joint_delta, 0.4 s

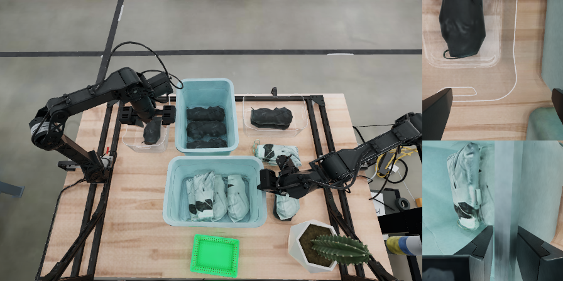R joints 25 70 51 -32 17 109, -88 -149 174, 3 68 -73, -2 -73 -68, 16. L joints 33 91 84 -82 2 -58, 142 226 183, -2 -4 -100, -1 -100 4, 80. Camera -260 7 934, 41 1 -91, 0 -100 -1

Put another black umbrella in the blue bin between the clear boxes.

R500500500500500500484 L542503466530495544501
